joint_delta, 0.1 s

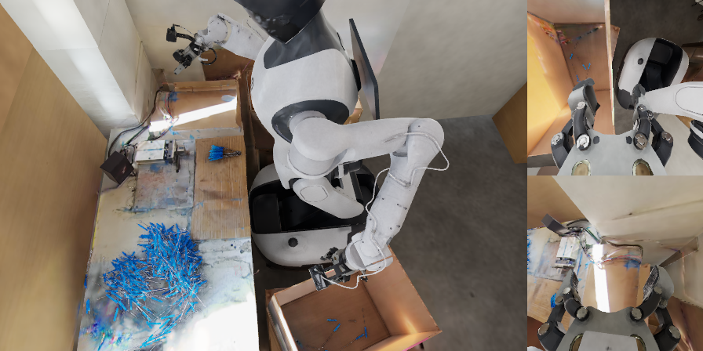R joints -91 -67 124 -110 -37 -17 65, 437 -421 589, 81 24 -53, 9 -95 -29, 120. L joints 165 -100 -141 -123 45 -41 -43, -77 442 474, 31 -2 -95, 28 -95 11, 61. Camera 160 665 1556, -4 -48 -88, -100 9 0

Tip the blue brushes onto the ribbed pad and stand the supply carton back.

R501500501501501500500500 L499499499500500499499499
